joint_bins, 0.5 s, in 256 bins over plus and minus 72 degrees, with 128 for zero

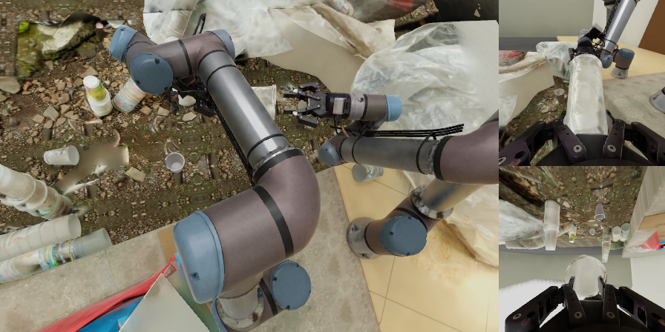R joints -72 -110 -132 48 139 -10, 475 35 442, 38 91 -15, -92 38 -1, 48. L joints 96 -65 79 -72 -134 -48, 543 197 405, -31 -73 -61, -93 38 2, 74. Camera 173 378 1125, 21 -24 -95, -33 -93 16

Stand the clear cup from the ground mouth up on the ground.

133 125 131 129 122 130 254 128 128 128 128 128 128 100
